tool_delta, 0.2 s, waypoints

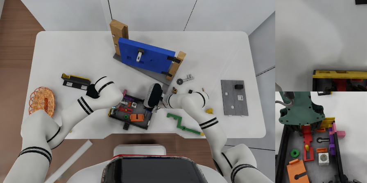R 47 847 168, -47 87 16, 33 1 95, 8. L -93 843 141, -1 100 0, 24 0 97, 24. Camera 872, 1 97 25, 100 -1 0

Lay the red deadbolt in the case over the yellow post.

R500501500500500500492 L499502500501500505476
